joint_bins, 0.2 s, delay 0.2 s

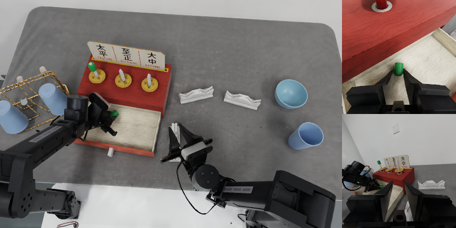R joints 67 88 16 74 37 10, 247 -27 161, 88 47 -2, 46 -86 -20, 32. L joints -4 86 34 -1 21 27, 329 211 29, 51 -40 -76, -61 -79 0, 23. Camera -1 -8 876, 38 0 -92, 5 -100 2

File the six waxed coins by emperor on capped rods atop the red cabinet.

128 128 128 128 128 128 95 123 120 157 89 121 147 14
